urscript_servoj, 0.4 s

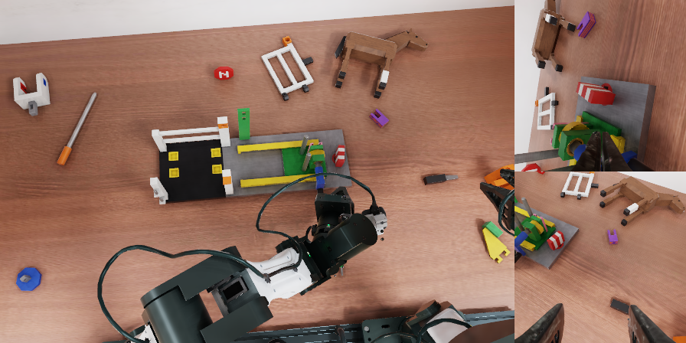R joints -59 73 63 -73 -56 -83, 231 -356 255, 74 37 -56, 46 -89 3, 39. L joints -66 113 52 25 -34 46, 279 -140 87, 78 -39 -49, -58 -15 -80, 0. Camera 49 61 910, 33 -4 -94, -8 -100 1
servoj([-1.0324, 1.2657, 1.0946, -1.2772, -0.9823, -1.4486]) # right
rq_move(152) # right
servoj([-1.1502, 1.9648, 0.9163, 0.4332, -0.5919, 0.8002]) # left
rq_move(255) # left

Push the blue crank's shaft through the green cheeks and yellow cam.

servoj([-1.1951, 1.0548, 0.9963, -1.3020, -0.9560, -1.2934]) # right
rq_move(149) # right
servoj([-1.1624, 2.0295, 0.8824, 0.4652, -0.7028, 0.8288]) # left
